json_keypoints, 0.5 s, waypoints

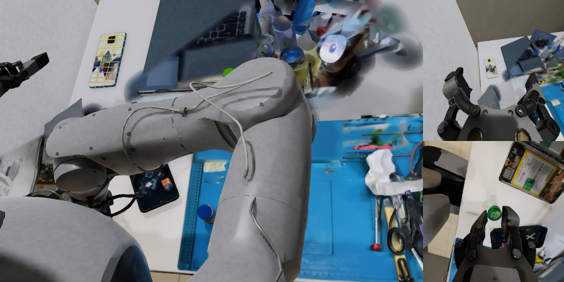R 209 147 51, -16 33 -93, 91 41 -1, 31. L 459 260 273, 93 -17 -34, -17 -99 3, 121. Camera 16 -337 820, 40 30 -86, 13 -95 -27
{"right": {"points": [228.1, 107.1, 163.1, 186.1, 136.4, 51.7, 232.2, 157.1, 51.2]}, "left": {"points": [347.8, 279.7, 313.7, 447.1, 190.4, 274.8, 470.6, 329.0, 271.1]}}

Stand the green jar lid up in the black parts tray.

{"right": {"points": [289.2, 74.8, 168.6, 259.2, 114.3, 57.5, 298.7, 123.0, 57.2]}, "left": {"points": [347.8, 279.6, 313.7, 447.2, 190.5, 274.7, 470.6, 329.1, 271.0]}}
